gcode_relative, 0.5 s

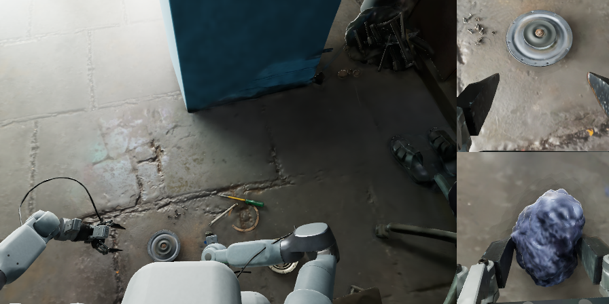R 231 -29 11, 0 0 -100, 17 -99 0, 56. L 328 333 171, 0 -69 -72, -100 0 0, 81. Camera 38 -50 1453, 46 -2 -89, -2 -100 2

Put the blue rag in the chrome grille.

T1 G91 G1 X6.8 Y-63.4 Z57.9 A0.0 B0.0 C0.2 S15.3
T2 G91 G1 X0.0 Y0.0 Z0.0 A0.0 B0.0 C0.0 S80.3
